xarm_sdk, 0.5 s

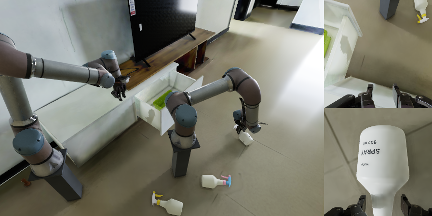R 213 -1033 51, 0 1 -100, -19 98 1, 60. L 333 -49 541, -8 -9 -99, -80 60 1, 36. Camera -603 -117 1314, 70 -16 -69, -22 -98 0
right.set_servo_cartesian([212.7, -1032.5, 51.2, 179.6, 0.0, -168.8])
right.set_gripper_position(586)
left.set_servo_cartesian([332.9, -49.3, 541.1, 179.6, -6.7, -127.0])
left.set_gripper_position(348)

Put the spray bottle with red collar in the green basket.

right.set_servo_cartesian([212.7, -1033.7, 48.1, 179.6, 0.0, -168.9])
right.set_gripper_position(585)
left.set_servo_cartesian([332.9, -49.2, 541.1, 179.6, -6.7, -127.0])
left.set_gripper_position(347)
